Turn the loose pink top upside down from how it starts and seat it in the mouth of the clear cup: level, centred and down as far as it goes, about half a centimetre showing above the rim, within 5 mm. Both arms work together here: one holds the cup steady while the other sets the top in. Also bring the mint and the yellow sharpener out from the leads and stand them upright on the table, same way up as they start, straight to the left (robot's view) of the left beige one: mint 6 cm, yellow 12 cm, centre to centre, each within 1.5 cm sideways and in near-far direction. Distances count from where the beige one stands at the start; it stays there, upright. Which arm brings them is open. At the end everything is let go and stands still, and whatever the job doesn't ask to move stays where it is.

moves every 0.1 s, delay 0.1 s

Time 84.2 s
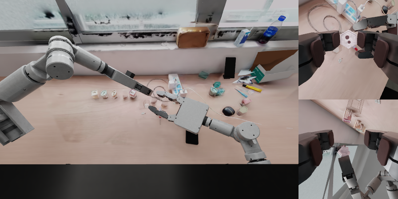C558 R508675356417522552453524415087e603645216 L498660363558580517564469430047e368606305 E500558

R498507501496502499500 L503501503501498506500
R498507502496502500506 L502502503500498506500e527501505
R498510502493503499500e502499501 L500505504499497508500e536502506
R498509502493503499500e503499502 L505503503499497508500
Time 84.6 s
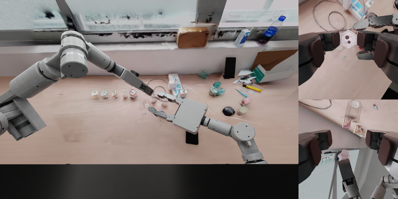C558 R507679357420528553449515415093e601645216 L498662364546587519571477433047e382605310 E500558

R499508501495502499500 L503503503499497507500
R499508501495502499500 L502503503499498507500e531499503
R499507501495502499505 L501503503499498507500e533503500
R498506501496502499506e503500503 L505502501499498505500
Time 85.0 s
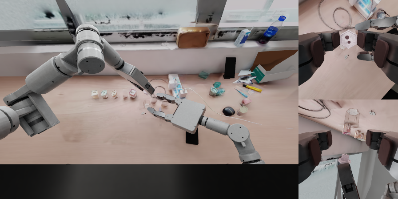C558 R508684357423534553446510416097e601645216 L498663366536591520575485436047e394603312 E500558

R499505502496501499500e506500504 L502503502500498505500
R499506501496501499500 L500502503500498505500e522500499
R500504502497502499500 L501502502499498504500e523501497
R499503501e505500502 L503500501499499502500
